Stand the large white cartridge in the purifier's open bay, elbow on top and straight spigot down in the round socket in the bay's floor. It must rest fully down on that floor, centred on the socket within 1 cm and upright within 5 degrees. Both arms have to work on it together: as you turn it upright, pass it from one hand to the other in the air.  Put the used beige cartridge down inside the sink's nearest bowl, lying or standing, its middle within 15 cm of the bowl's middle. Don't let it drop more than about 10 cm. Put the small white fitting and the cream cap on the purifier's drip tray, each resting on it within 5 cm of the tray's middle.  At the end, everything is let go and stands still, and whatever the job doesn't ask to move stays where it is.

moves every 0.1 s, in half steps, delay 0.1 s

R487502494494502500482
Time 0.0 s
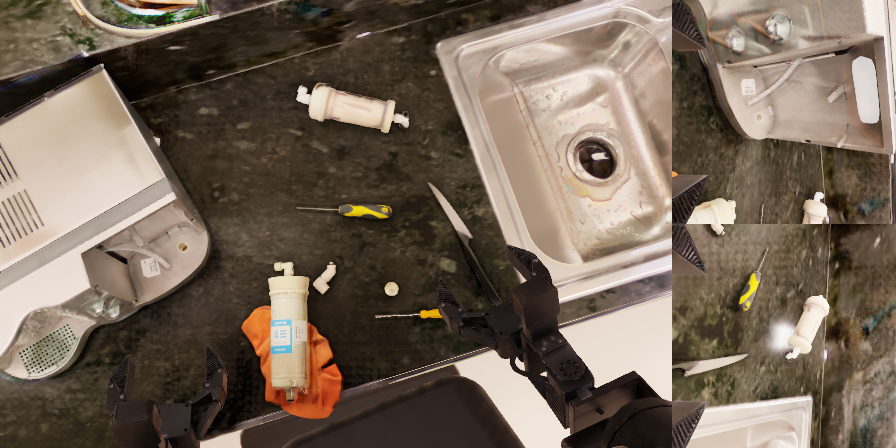C579 R551758292464558573590502543103e605686173 L446755261490556582599498514103e469685130

R475502491489504501482
R442496484480506505485e504526524
R419498476469508506493e490548537
R389492472463508506500
R377490471461512508500
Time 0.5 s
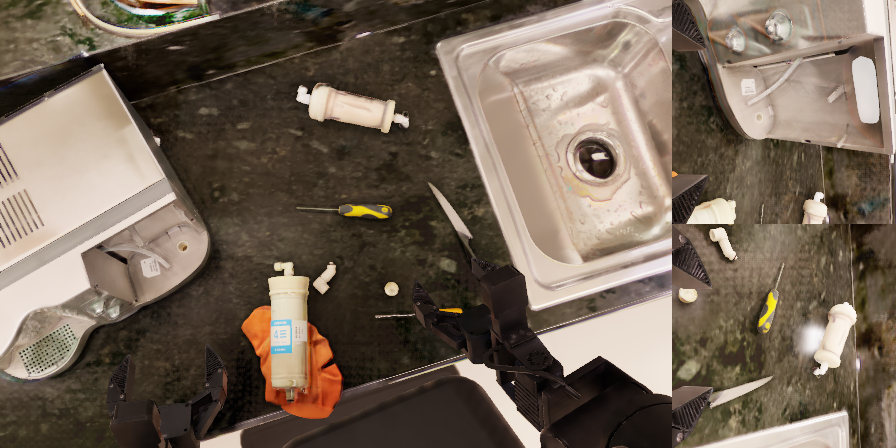C579 R538762284469576558593512535085e600694179 L446755261490556582599498514103e469685130

R366486474459514512500e384596574
R368488474458514511500e432590614
R375500470453514506500e455582635
R364504461445514504500e456574648
R363506456443512505500e453560641
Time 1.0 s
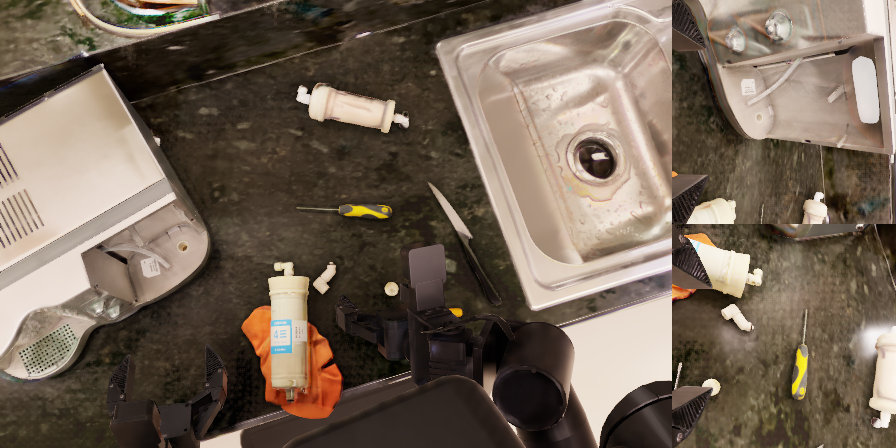C579 R513761277468587538595527518085e584709193 L446755261490556582599498514103e469685130

R372508453443508503500e453546628
R411508468461504500500e463526589
R449504488484502500500
R478500496494502500500
R490498497e501502513
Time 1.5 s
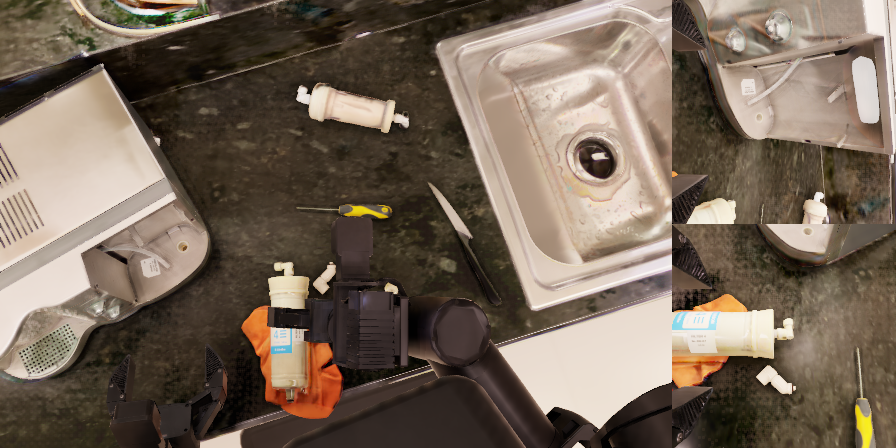C579 R492762269468594510595532502085e576717213 L446755261490556582599498514103e469685130

Re508502510
hold
hold
hold
R497508503
R494518507
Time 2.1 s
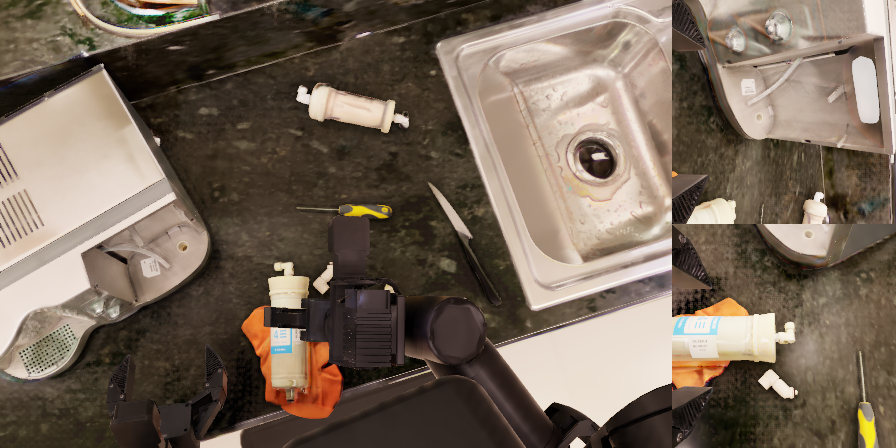C579 R491762270467594510594533502085e576717215 L446755261490556582599498514103e469685130

R489536511e522504539
R486548515500498500500e529504552
R487558517
R483560518
R485552510e509500542
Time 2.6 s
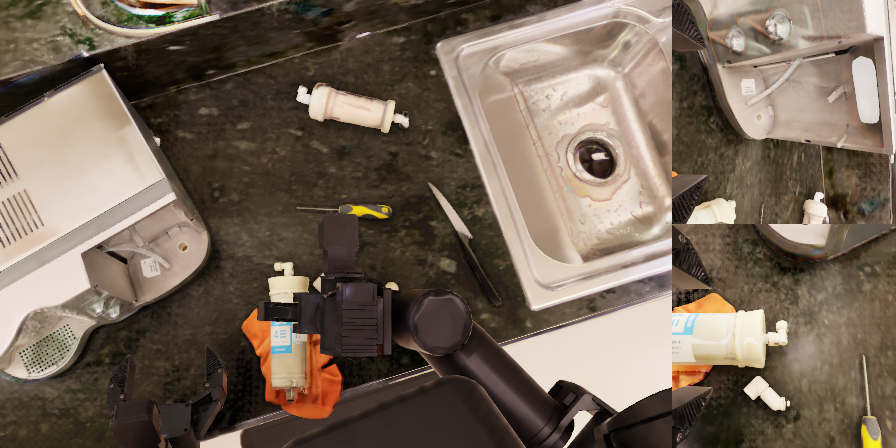C579 R488773273467594510594533503085e579718222 L446755261490556582599498514103e469685130

R486540506e515500544
R495528505
R495518503
R498508501501498498460e515498529
R499502502501500498460e520496534
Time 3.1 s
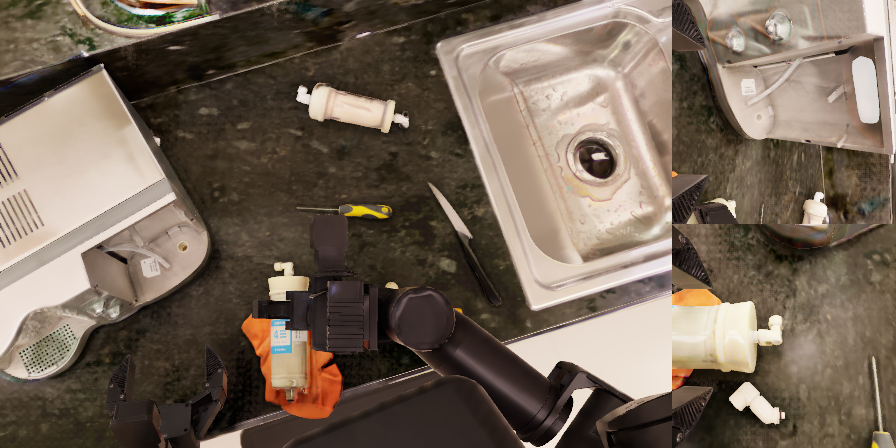C579 R485781274467594509594533502083e580718228 L446755261490556582599498514103e469685130

R503502505502498499460
R500502500500498500460
R500500500500500500460
R500500500500500500460
R500500500500500500460
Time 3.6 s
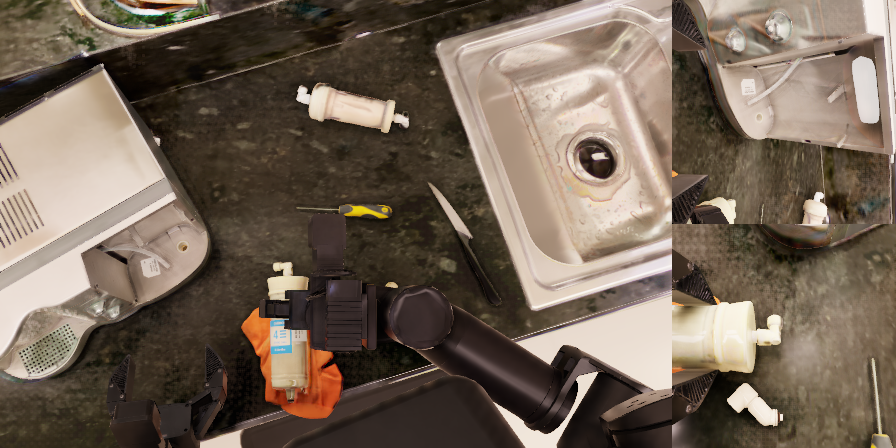C579 R485781274467594509594533503057e583718232 L446755261490556582599498514103e469685130

R500486500
R500470500
R495438503509498505490 Le458494495
R492416508516494509490e530494521 Le448492494
R489408511529488516490e550490522 L504502499
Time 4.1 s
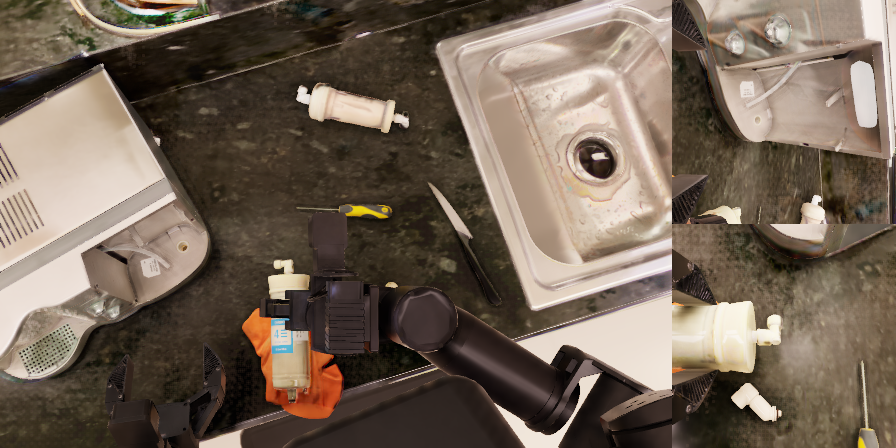C579 R485771274466593513594533506057e586717232 L446754261489556582599499514103e466685130

R488408520543482518490
R487414517550480522490 L506500502502502499485
R487420511553478525490 L510496503507506498485e454490496
R492430508554476523490 L523492506513514497487e445486495
R490436506554476523490 L531492506519522499494
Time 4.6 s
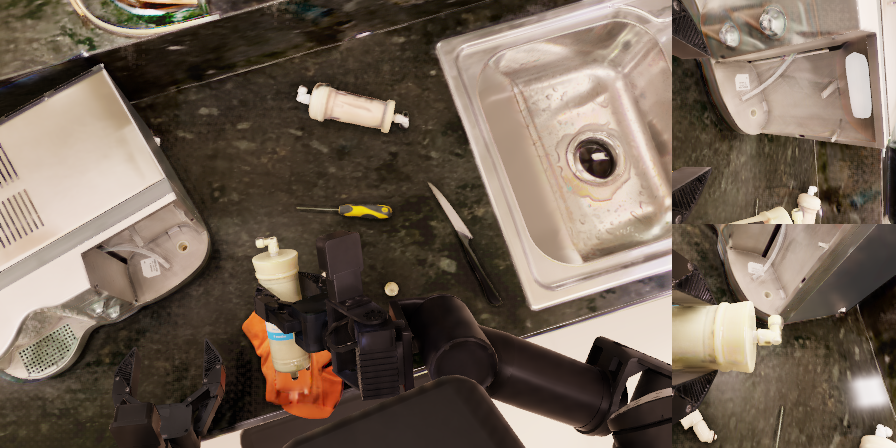C579 R482751281445571544583540539057e600713234 L448753263494551586600497508089e460685130

R490448508554478523490 L543490510526528497500
R491460504554478523490 L547488511528532495500
R493472502552476522490 L550486516533534494500
R495478505552478521490 L549484519535534495500
R495478509552480521490e509496490 L544484522533532494500
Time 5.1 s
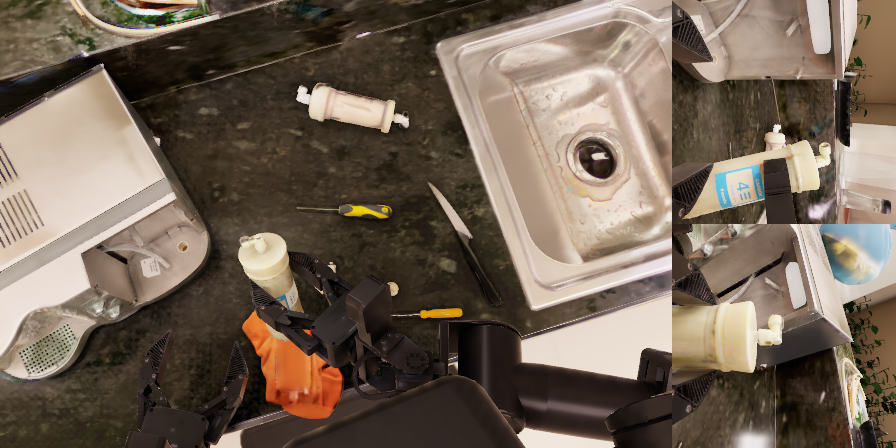C579 R480740284425534557566529569057e612707234 L461748265521528594598494480088e454687132

R493476511552478522490e494504492 L541480524535532495500
R496480514549482519490 L531482523530526496500
R495480517545484518490 L521486522523520498500
R494480515531488515490 L510488517517512498500
R496484515522494510490 L500492515511508499500
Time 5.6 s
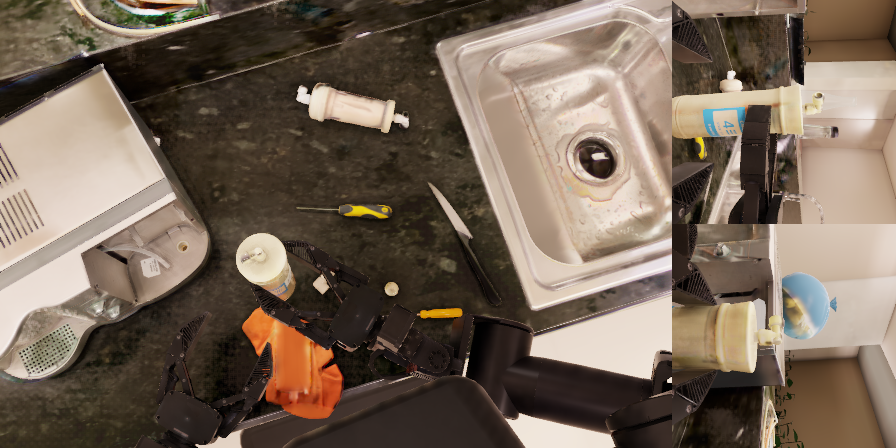C579 R478735286413496549549505587057e610708234 L474744268545503589589499455088e450698143

R495486509511498505490 L493494511
R496490505 L488494507
R498488501 L487496503
R498486501 L487498503
R499488502 L487498503
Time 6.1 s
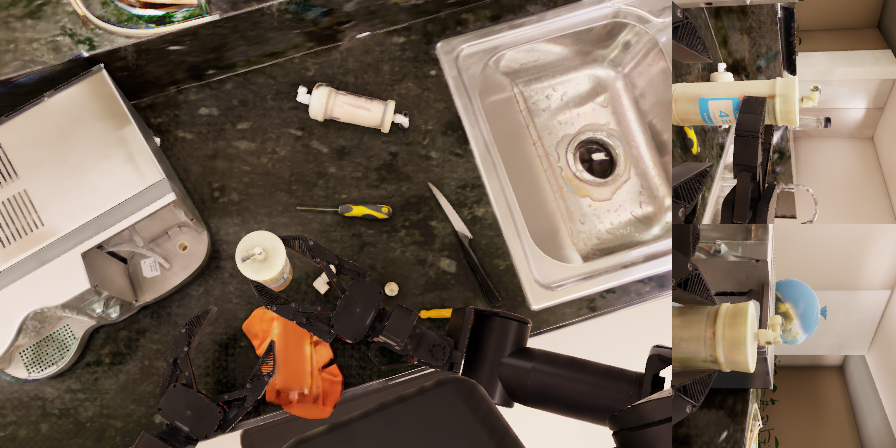C579 R478734287412492547547500588057e608709235 L475744269549501587587500451088e449700146

R499488502 L485498502
R499492502 L489498503
R499494502 L493498502
L496500501
hold
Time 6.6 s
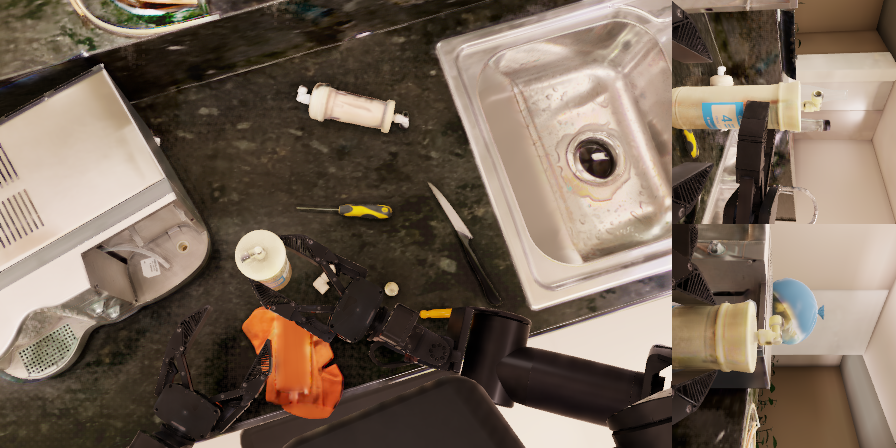C579 R478733287412491547547500588057e608709235 L473744270548500588588500452088e448700146

hold
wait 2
L504500509
L507500519
L517498538498500499500
L523496552
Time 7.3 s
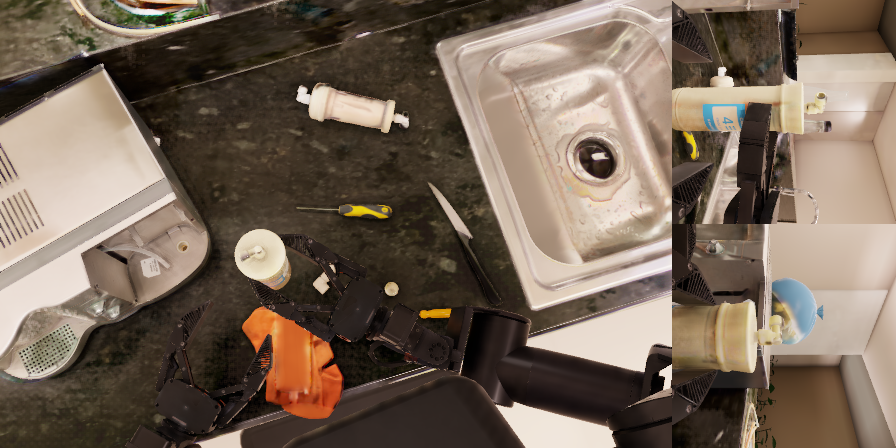C579 R478733287412490547547500588057e608709235 L474745273547502588588499453088e448702148

L527492561499500502500
L528494566
L526492557
L522494548
L514498531
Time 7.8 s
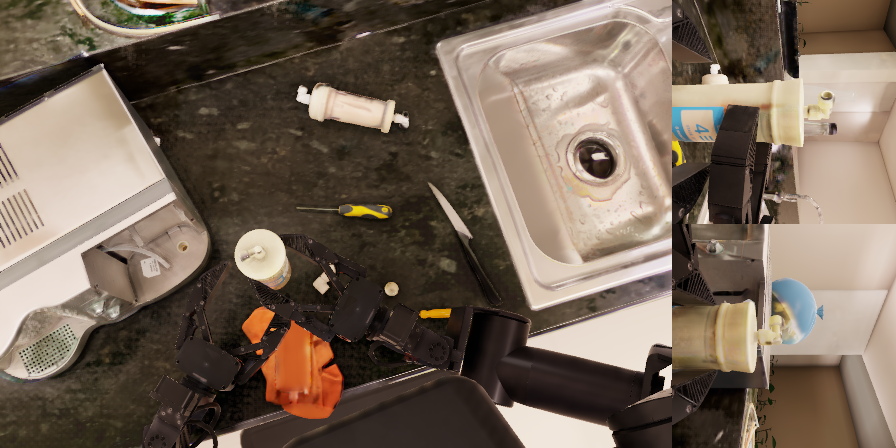C579 R478733287412490547547500588057e608709235 L480744286547503588588500453088e450707154

L511498520
L506500508498500499460
L503500503498500499460
L502498501500500500460
L500500500500500500460
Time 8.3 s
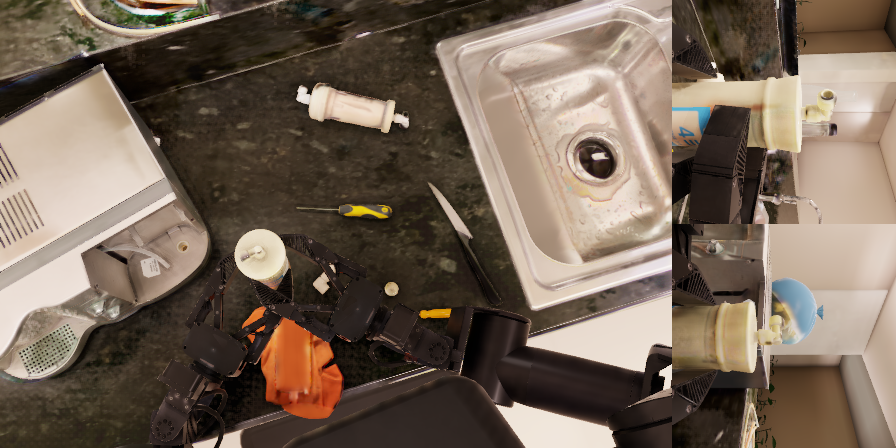C579 R478733287412490547547500588057e608709235 L482744289548503588588500452056e451708157

L498500499500500500460
L498502499500500500460
R501500498500500500533 L500500500500500500460
R501502498500500500533
R507502496500500500529 L490500506
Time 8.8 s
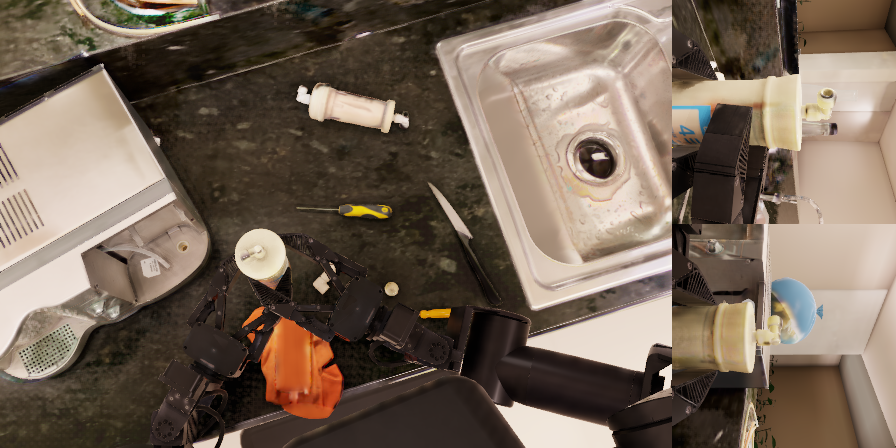C579 R478732287412489547547500588073e609709235 L482745289548503588588499452056e451708157

R515508492501500498515 L483496510
R534510482 L463494515502494501490
R546510475 L450494517504488501490
R551524474497496495500 L439496510506474502490
R546532475496494493500 L437494502508462500490
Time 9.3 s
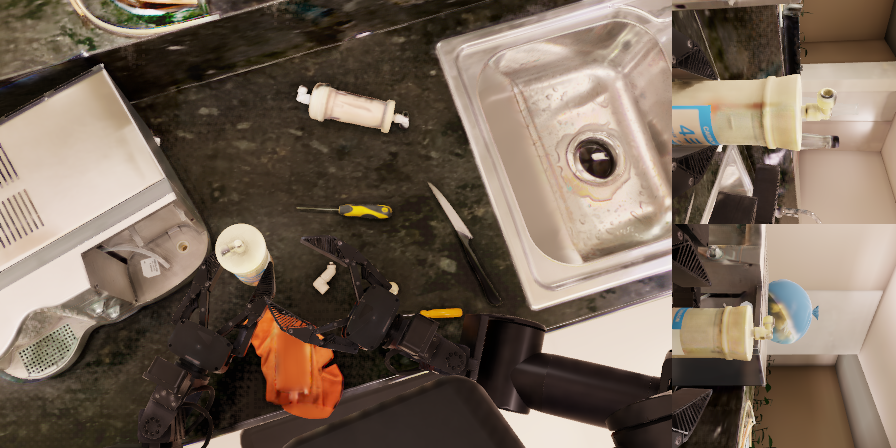C579 R485732283412489546546500589088e613707235 L471744292538502592592501462056e452708157

R534552482494490486500 L443498482508450500490
R521566485491488481500 L444502470508442500490e559492473
R512568493491488479500 L452504472507446498490e545494485
R507566496493486481500 L462506479507456498490
R506550500495490486500 L465502501507468498490
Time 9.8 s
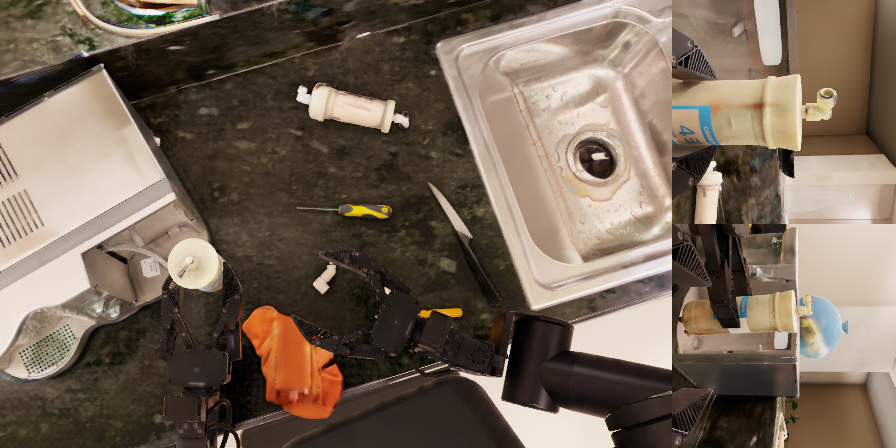C579 R490745280407504537537500593088e618703236 L456745287493495600600504507056e462708154

R506538502497494489500e501500498 L465504515504478499490e493514525
R504522499498496493500e502500494 L467500530504490501490e457516528
R504512501 L482498536
R502506499 L488496530
R502506499 L492494521e464506517
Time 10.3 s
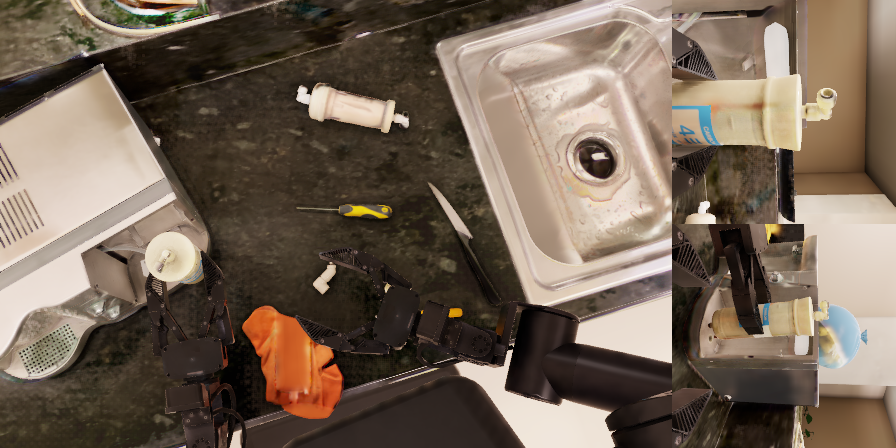C579 R490749281406508534534500594088e618703237 L449747291483494598599503517056e461711158

R502508499 L499494512e468502510
R503508497 L504494507
R502506499 L505496504
R501504498 L503496503
L503494503
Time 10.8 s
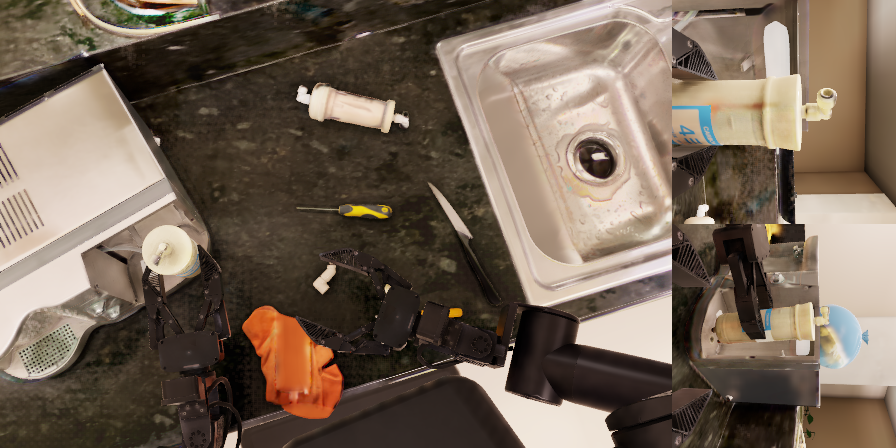C579 R490750280406509534534500594088e618703237 L448747293484494598599503517056e457711160

L501494502
L501496502
L500496500
hold
hold
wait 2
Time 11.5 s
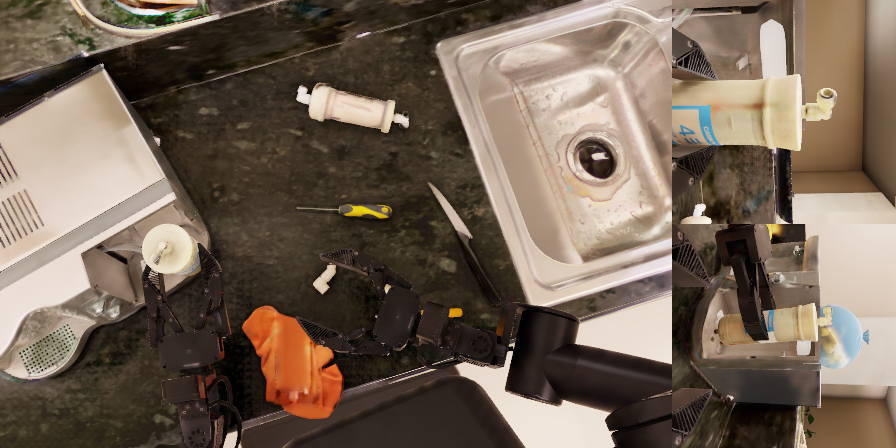C579 R490750280406509534534500594088e618703237 L449746294484493598599503516056e457712161

L496504505498498499504
L493506511
L486510519
L482514526496500499500e471506523
L484510527e467504522
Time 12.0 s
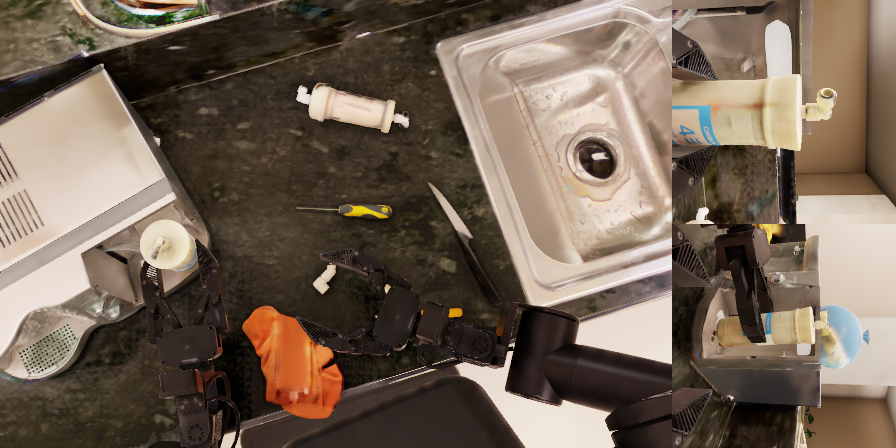C579 R490750280406509534534500594088e618703237 L446749296482496598598502518056e456712162

L489504524
L491508516
L495512509
L498516506
L501518504e489504516
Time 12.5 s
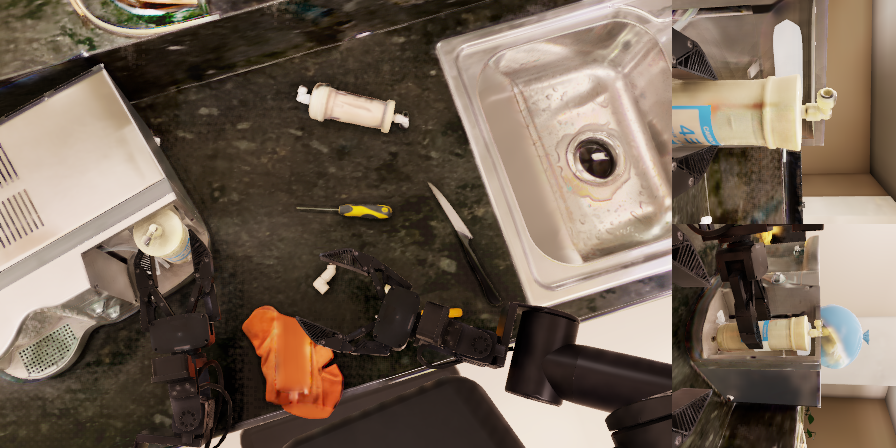C579 R490750280406509534534500594088e618703237 L444751299483496599599503517056e452713166

L498518506497500497500e484502512
L498516508495502496500
L496514507495500496500
L497514510495500496500
L498510508495500496500
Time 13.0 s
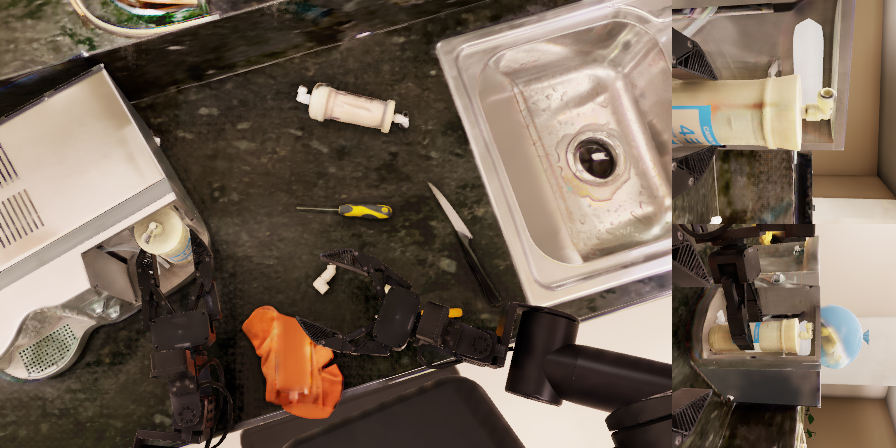C579 R490750280406509534534500594088e618703237 L444755300483500599599501517056e451714168

L498506506
L501506502
L501504502e489498501
L499504502e489498501
L500504500
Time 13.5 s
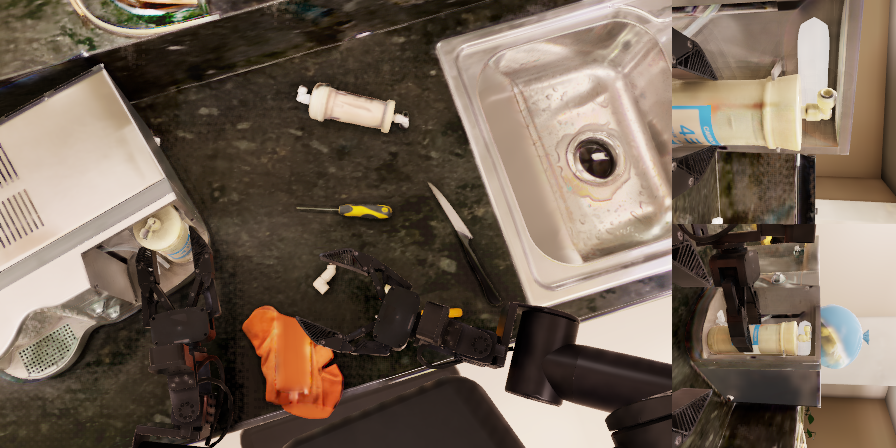C579 R490750280406509534534500594088e618703237 L443756301483501599599500517056e450714168

L500504500
L500504500
L500504500
L500504500
L500504500
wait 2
R506504516500502494492 L500504500498500499517
R514506533499502487492 L500502500498500499517
R528504572501500475493 L503500490500500500514
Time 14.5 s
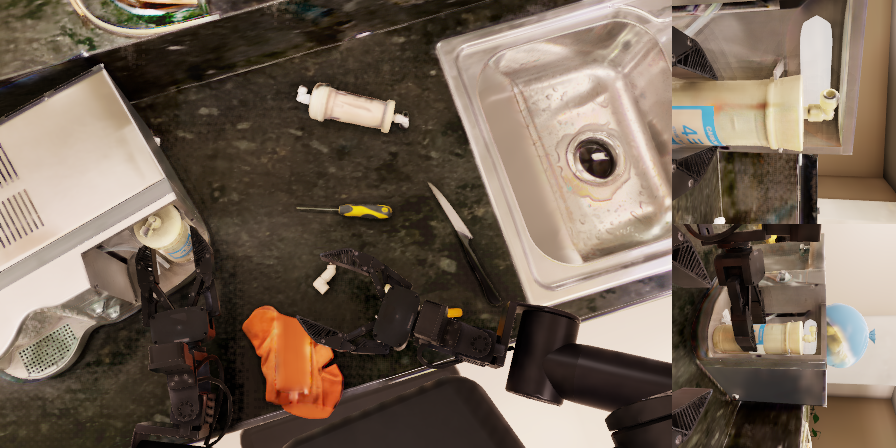C579 R491752281407513535535500594086e619701238 L443756302483502599599500517062e449713168

R539508600502500463500 L503498480500500500505
R549504625504500455500 L507502458
R549504632502500453500 L509500442
R549502640503500451500 L518506432496504501500
R547500639503500451500 L525508430491510502500
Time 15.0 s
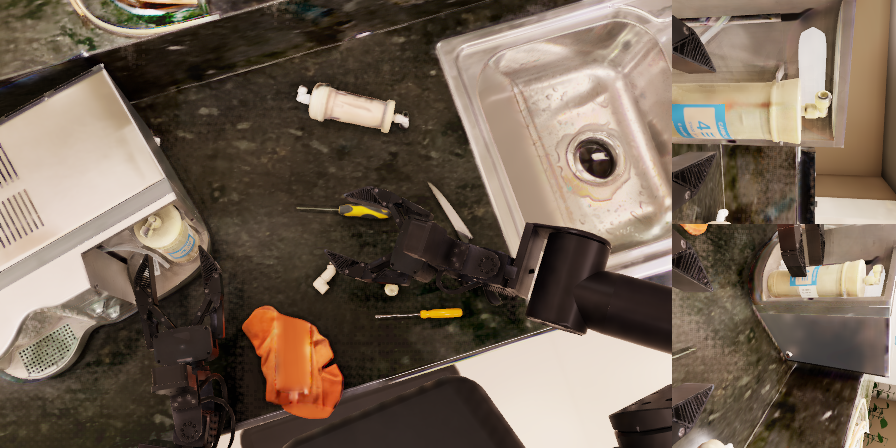C579 R505760310421552534532488594081e624691254 L446756292484502599599500516072e447710162

R548498642505500452500e468492566 L545516442482522505474
R546498643504500454500e450500569 L560524456475532508474
R538498633503502457500 L576526471470544511480
R536500626503502459500 L585530478466550511492
R521498589502500471500 L587524484466550511500
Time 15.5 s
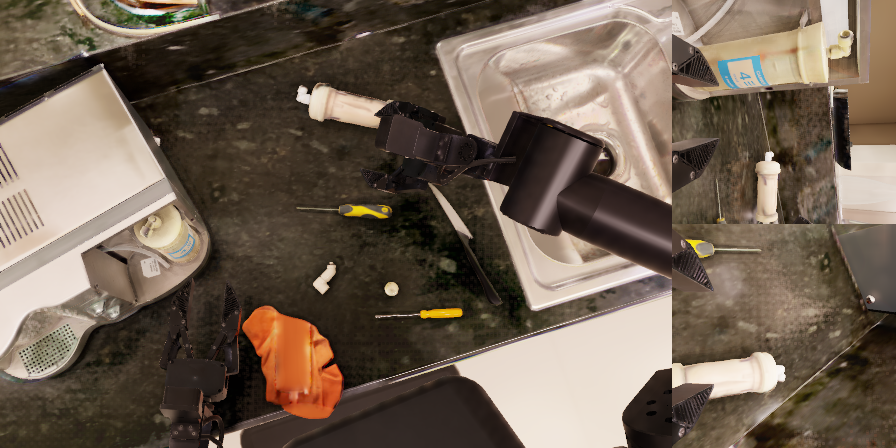C579 R518764342451580534524475594081e616688269 L462763282514526596598507484047e436701154

R512494561503500482500 L589522485466550511500
R503496526500500492500 L588520489468552512500
R497496510 L585518492470552511500
R498498501 L573514497473546509500e473512555
L566510501476540510500
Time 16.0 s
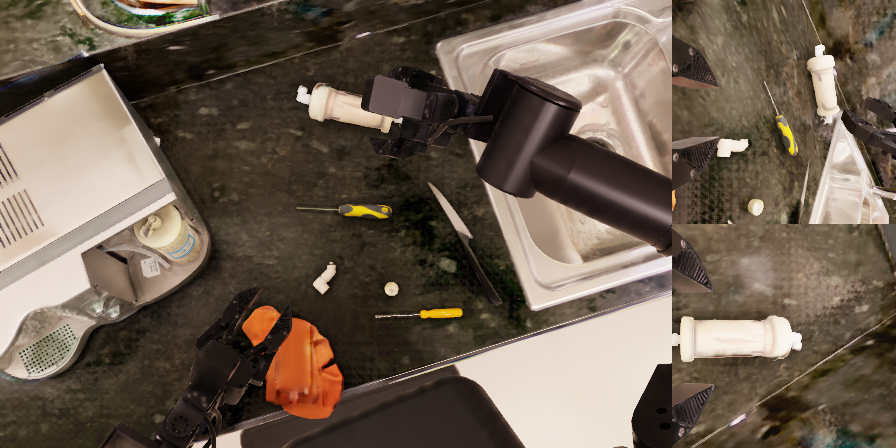C579 R520764349457583535522472593081e609686276 L484773276548556568581502441046e423697161

L545502508486526506500
L532494511493518504500
L514496508497508503500
L508492508
L503496503
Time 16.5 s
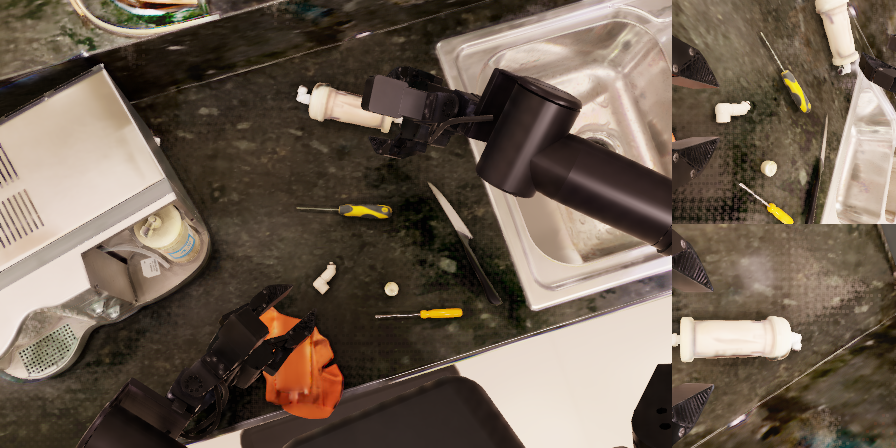C579 R520763349457583535522472594081e609686277 L491773277554563555571500430046e421701170

hold
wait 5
R495506503 L507508506
R490514506 L513516514
R480532513 L523530523
R474544520 L531538531
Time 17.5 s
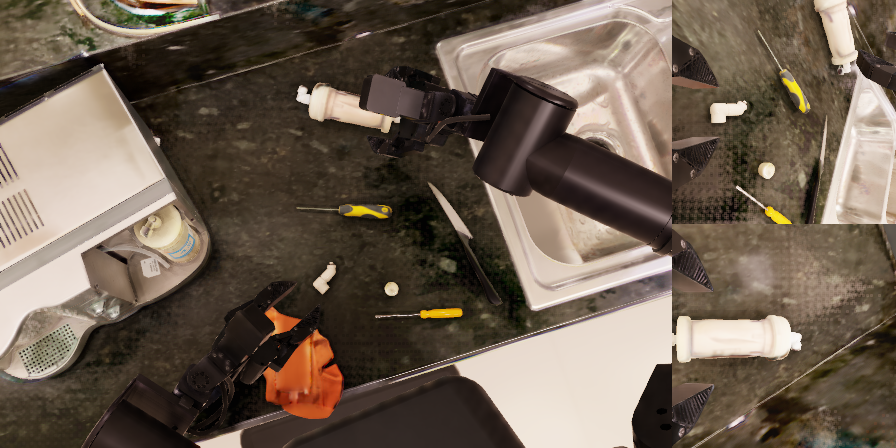C579 R519766351457583535522472594081e607687277 L493776279554563556572501430046e423703171

R469554521 L531532531
R468556525500498500500 L526524528
R472548519 L516516519
R481540516 L512510509
R485524510 L505504504501500498460
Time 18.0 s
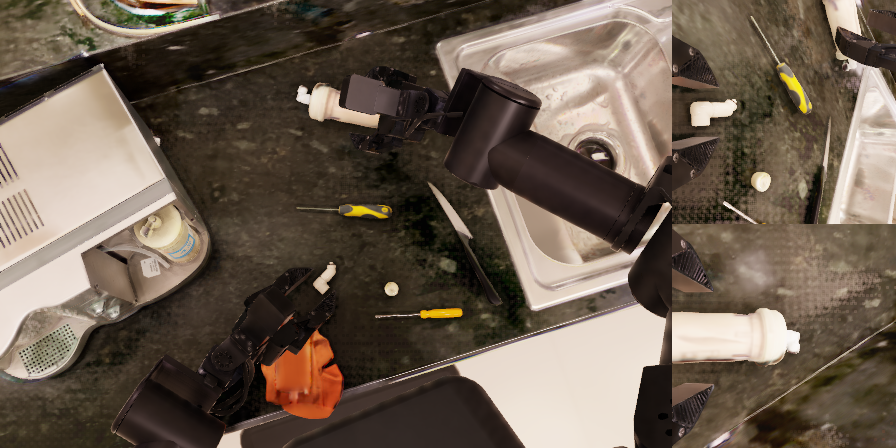C579 R512779356456583534521472594081e596692279 L499782285554563556572501430046e429708177

R490516506 L502502501499500498460
R495506505500500500460 L500504500498500499464
R498504501500500500460 L500502500500500500478
R498500499500500500460 L498502499500500500478
R496500499500500500460 L499502498500500500478
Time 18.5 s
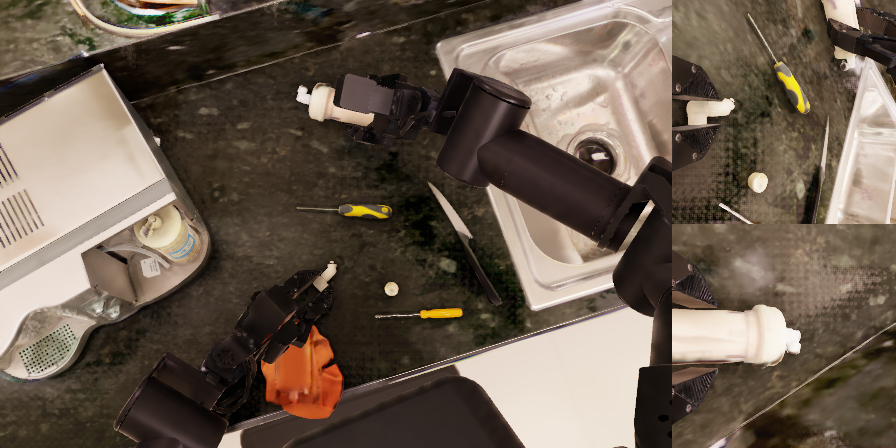C579 R511781357457583534522473594053e593693279 L499782285554563556572500430022e430709177

R498500499500500500460
R498500499502500501460
R498500499502500501460
hold
hold
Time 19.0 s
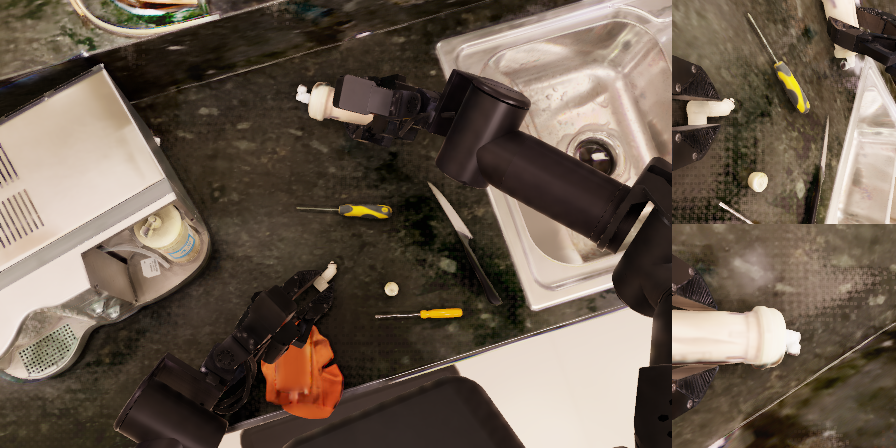C579 R511781357457583535522472594051e594693279 L499782285554562556572500430022e430708177

R501484496 L497490497
R504468493 L495478496
R517438492500502500490 L481460493500492500490
R527416491502504501490 L466448489500486500490
R555422488501514502490 L440448477502476499490
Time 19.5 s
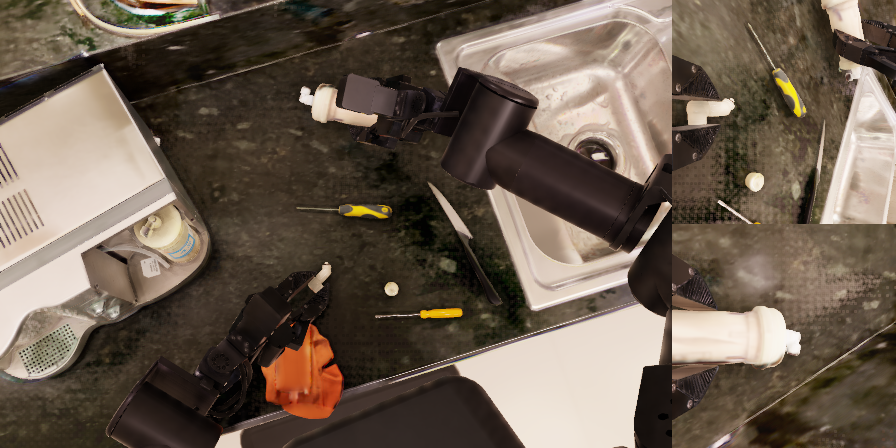C579 R513774354458584534522474594051e599691278 L496777284552563558574500433022e428706174

R581438485501522504490 L419452472502468499490
R615472482499532502490 L403470459500462500490
R629492481499540502490 L396478457502458501490
R637504477498542501490e569508423 L391484452501456498490
R639504478498542501490e563506420 L391484452501456498490
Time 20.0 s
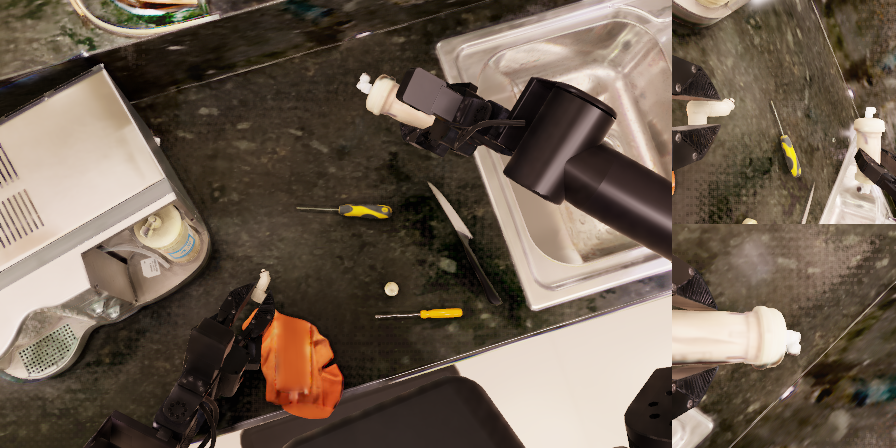C579 R537764349466583543546475585051e616688268 L473767278531560574592501460022e425696157

R637504477499542504490 L391486452500458500490e534456422
R641506478499542502490 L394490448501460498490e540460428
R643506477498542501490 L392494446501460498490
R641506476498542501490 L392500441498464499490
R643506479498542501490 L392502439498468499490
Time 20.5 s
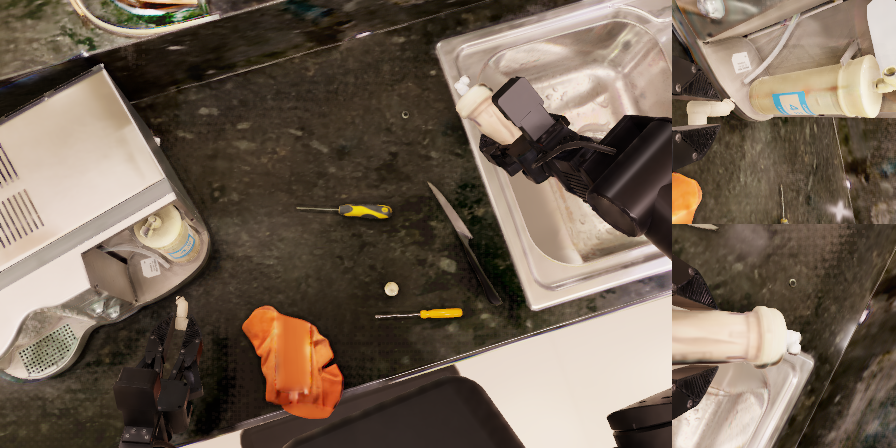C579 R571766344481584551575479562051e630687250 L445763267504559581600501495022e431685140

R641508476498542501490 L390502441500468500490
R630524486498540499490e507512438 L390502441500468500490
R617544488498538501490e491526448 L392502441501468498490
R594574499497534503490 L394504448502472501490
R582594510499532502490 L396506455502474501490
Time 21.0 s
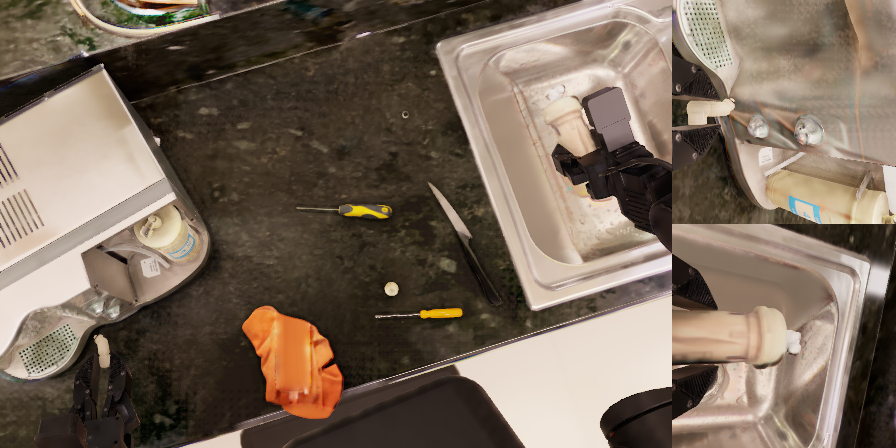C579 R602773340498585553592481534051e632689236 L418763254482558580598500522022e438678132

R563612513499528502490 L404510474500478500490
R552620514498524501490 L410512488500484500490
R539620515498518501490 L427512503502490501490e504528516
R529618516499514502490 L439514510502492501490e501532519
R515604512501508502490 L458514516502494501490
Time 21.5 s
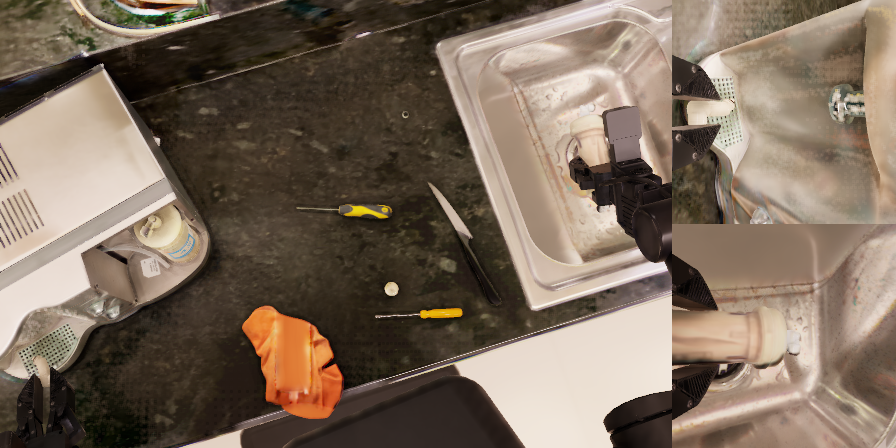C579 R617802342508585551597482514051e621699239 L397767248471558576593500536022e440681132

R506590508 L472514517
R502562507 L489514518
R500542506 L496514515
R500520508 L498508514
R500512508 L499504510
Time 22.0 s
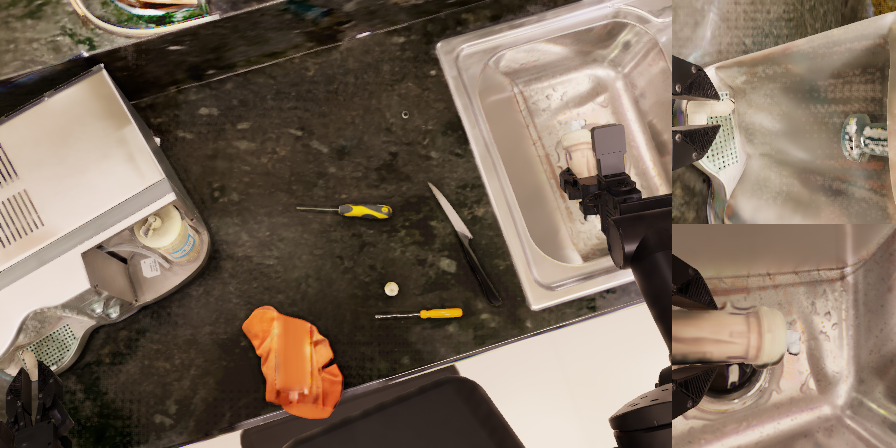C579 R618820342508586551598483512051e610705247 L392771251469558575593500538022e439686136

R500504508501500498529 L502500509502500501515
R500500506501500498529 L502500507502500501515
R500496506500500500526 L501498504502500501513
R499498502500500500512 L501498502502500501505
hold
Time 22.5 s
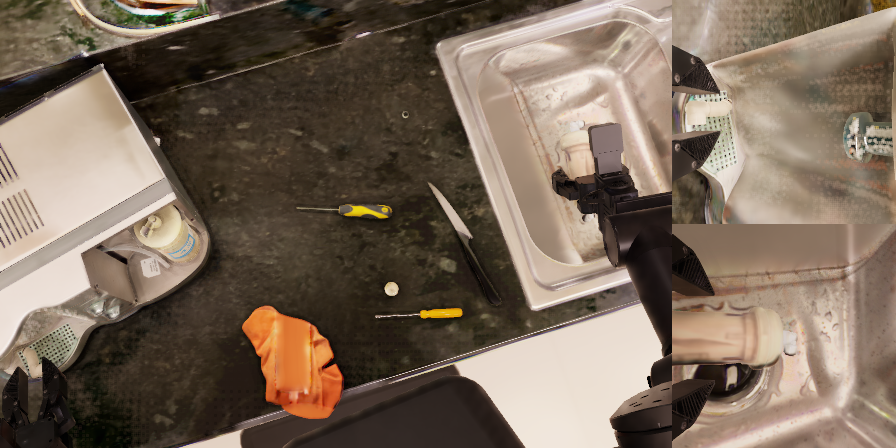C579 R618821343509586551598483512078e609706248 L392771252469557576593501538035e439686136

hold
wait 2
R501490496 L504492495
R500480492 L505486489
R500456484 L515472477
R500438477 L524462467498502499500
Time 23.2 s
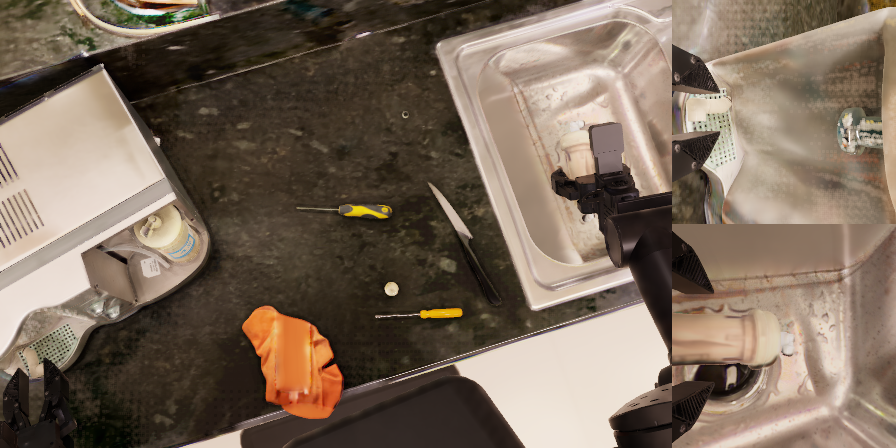C579 R617817342509586551598483511078e613704244 L394768251469557576593500537035e440684134

R500412477 L551466474498508499500
R502396476 L573474485498512499500
R503376482 L599486510498518499500
R504368486 L616496530496524499500
R504372493 L626500549496532499500
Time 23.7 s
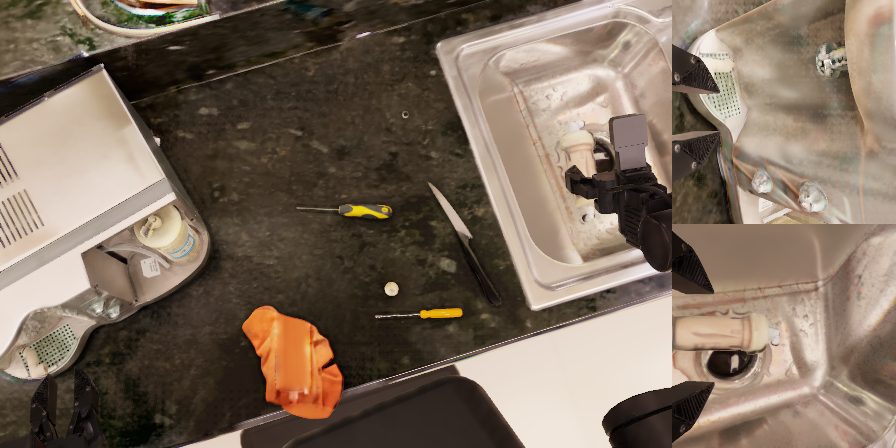C579 R616790337509586551598483512078e626696233 L413763251479558579597501525035e440678131

R505380495 L623500558498536499500
R505414495 L621498564500538500500
R504442499e506496487 L621498566500540500500
R503476497e498504491 L621496566498540499500
R500490500 L619496566500538500500e473548555
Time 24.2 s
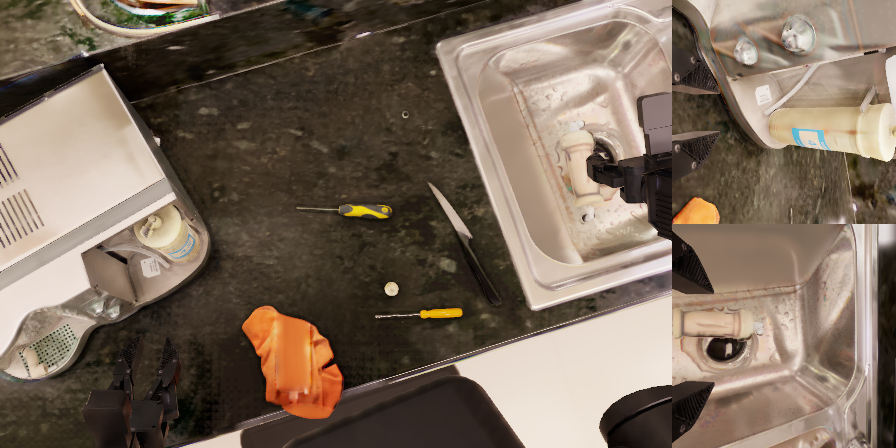C579 R617771336509585551598482512078e632691229 L444765264506561579600500492035e433684138

L624496555502534501507e488552551
L625502542500530500507
L631506529500528500506
L631508521502526501500
L635510514501524498500
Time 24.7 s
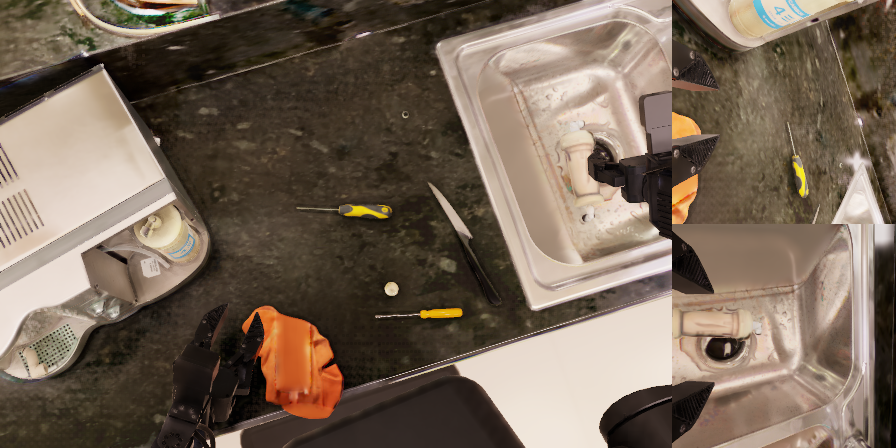C579 R617771336509585551598483512078e631691229 L476767272526562574594501466042e431695150

L633512514501524498500
L635512514501524498500
L636514512501524498500
L625510513501522498500
L611508512500520500500
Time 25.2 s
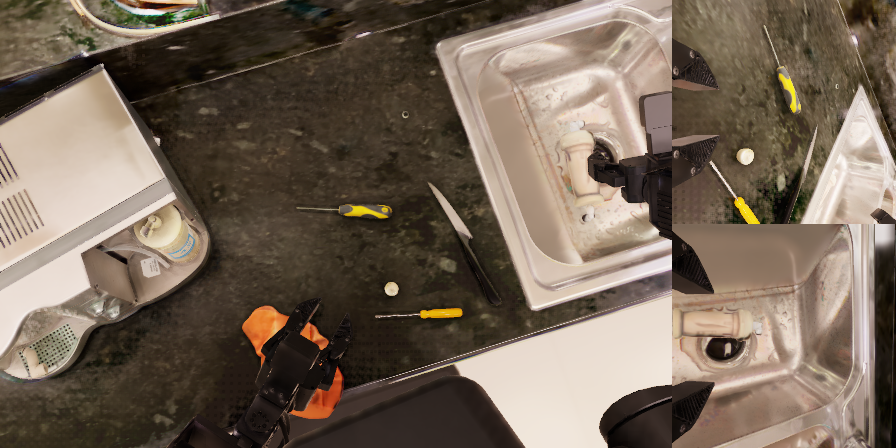C579 R617771336509585551598483512078e631691229 L509772273541563566585500447042e438706161

L578504511500514500500
L552502508501508498500
L521502506e517508507
L508500502
hold
